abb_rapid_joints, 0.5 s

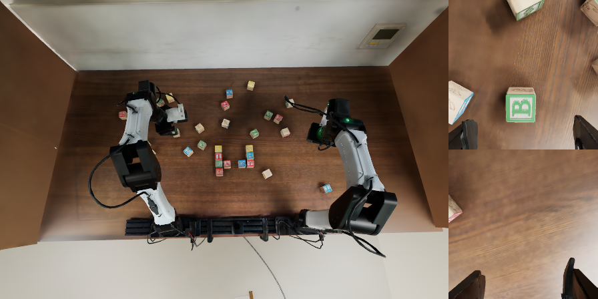R joints -10 91 71 -57 2 10, 331 -318 130, 22 -8 -97, -30 -95 1, 55. L joints 9 120 99 -68 16 87, 406 266 90, 6 -28 -96, -97 -24 1, 63. Camera 38 53 933, 30 0 -95, -1 -100 0
T_ROB_R: MoveAbsJ [-10.4,91.2,71.0,-56.5,2.0,9.8], vmax, fine, tool0;
T_ROB_R: g_MoveTo 54.7;
T_ROB_L: MoveAbsJ [8.6,119.6,98.5,-67.6,16.3,86.8], vmax, fine, tool0;
T_ROB_L: g_MoveTo 62.9;

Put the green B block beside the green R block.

T_ROB_R: g_MoveTo 55.1;
T_ROB_L: MoveAbsJ [9.8,120.5,99.6,-68.5,14.6,88.4], vmax, fine, tool0;
T_ROB_L: g_MoveTo 63.5;
